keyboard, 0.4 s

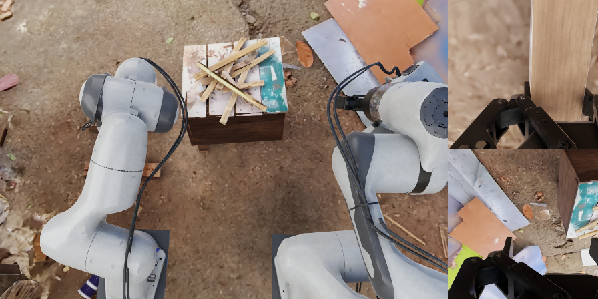R 314 761 370, 3 88 48, -100 0 5, 88. L -405 1360 570, -4 100 1, 0 1 -100, 53. Camera 1402, 0 95 32, 100 1 0

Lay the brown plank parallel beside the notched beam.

R> a1 x1 L> x40
